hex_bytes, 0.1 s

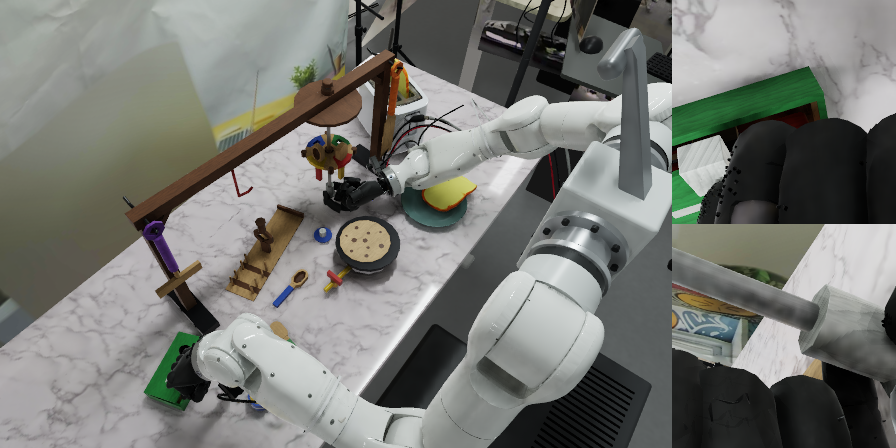R -22 1002 845, -75 48 45, 57 13 81, 20, tips 21 -138 206, 32 -152 190, 12 -122 113, 25 -126 115, 25 -115 98. L -249 956 315, 32 94 14, -94 33 -10, 89, tips -53 110 197, -49 225 197, -8 130 109, -4 126 98, 9 126 85. Camera 1052, 0 81 59, 100 0 0

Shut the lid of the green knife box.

80F7FD7F880F80E7F1FFF8008008008008008008008008008008008008008008008107FE82E8008008000578008008007F48087FC800800800800800800800800800
